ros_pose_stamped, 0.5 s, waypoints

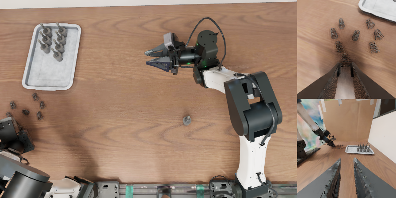R 410 41 182, -5 100 0, 100 5 -1, 31. L 201 511 21, 62 24 -75, 34 -94 -1, 18. Camera 24 24 895, 33 3 -94, -1 -100 -3
right_pose: {position: {x: 0.4104, y: 0.0410, z: 0.1825}, orientation: {x: -0.488, y: -0.511, z: -0.485, w: 0.515}}
right_gripper: {position: 0.0312}
left_pose: {position: {x: 0.2008, y: 0.5105, z: 0.0213}, orientation: {x: -0.920, y: -0.162, z: -0.350, w: 0.067}}
left_gripper: {position: 0.0177}

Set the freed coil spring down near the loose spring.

right_pose: {position: {x: 0.4095, y: 0.0379, z: 0.1879}, orientation: {x: -0.487, y: -0.513, z: -0.489, w: 0.510}}
right_gripper: {position: 0.0311}
left_pose: {position: {x: 0.1995, y: 0.5073, z: 0.0187}, orientation: {x: -0.922, y: -0.164, z: -0.345, w: 0.061}}
left_gripper: {position: 0.0122}
